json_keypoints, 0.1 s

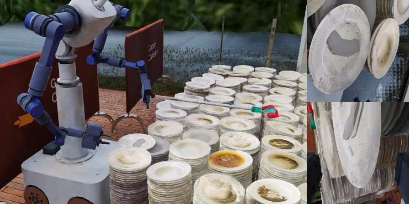R 136 -85 513, 77 55 -34, -28 -20 -94, 40. L 272 238 647, 40 -70 -59, 29 -51 81, 64. Camera 995 -1688 1411, -32 88 -34, 94 34 0
{"right": {"points": [44.3, -150.4, 553.7, 144.4, -79.1, 540.7, 127.9, -90.9, 484.7]}, "left": {"points": [223.7, 322.3, 717.0, 284.1, 216.5, 680.8, 259.7, 259.2, 612.6]}}

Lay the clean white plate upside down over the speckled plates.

{"right": {"points": [47.5, -148.7, 550.4, 147.3, -76.8, 537.3, 130.8, -89.1, 481.1]}, "left": {"points": [223.7, 322.3, 717.0, 284.1, 216.6, 680.6, 259.8, 259.1, 612.9]}}
